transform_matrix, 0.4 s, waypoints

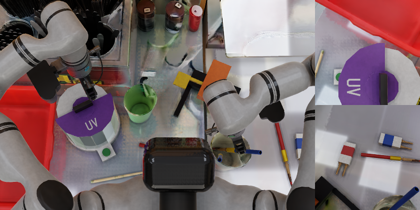R 197 -159 225, 7 -25 -97, -97 -26 0, 48. L 323 211 229, 0 0 -100, 88 47 0, 30. Camera -62 38 1220, 33 0 -95, -1 -100 0
right matrix: 0.247 -0.967 0.068 0.197 -0.934 -0.256 -0.249 -0.159 0.258 -0.002 -0.966 0.225; gripper: 0.048
left matrix: -0.468 0.884 -0.003 0.323 0.884 0.468 0.000 0.211 0.001 -0.003 -1.000 0.229; gripper: 0.030

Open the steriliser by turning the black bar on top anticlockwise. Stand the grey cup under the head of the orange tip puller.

right matrix: 0.244 -0.968 0.067 0.190 -0.934 -0.253 -0.251 -0.161 0.260 -0.002 -0.966 0.217
left matrix: -0.469 0.883 -0.002 0.323 0.883 0.469 0.001 0.211 0.001 -0.001 -1.000 0.229
